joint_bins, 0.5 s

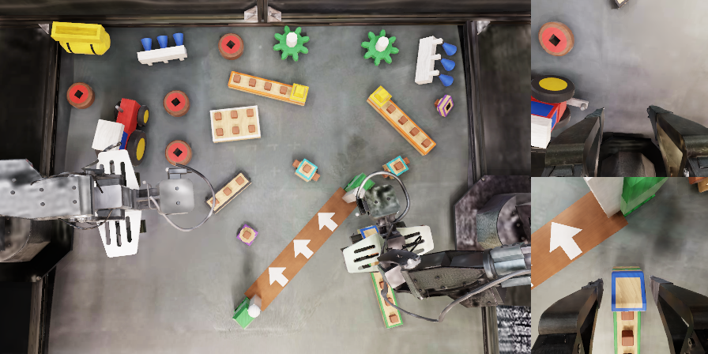R joints 16 -3 47 -21 48 107, -14 -202 32, 25 8 -96, 26 -97 -1, 45. L joints 7 -15 32 1 72 -3, 34 212 142, 0 0 -100, -99 -13 0, 45. Camera -6 -8 861, 12 1 -99, 0 -100 -1

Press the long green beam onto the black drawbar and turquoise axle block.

136 108 115 139 158 102 211 128 128 128 128 128 128 179
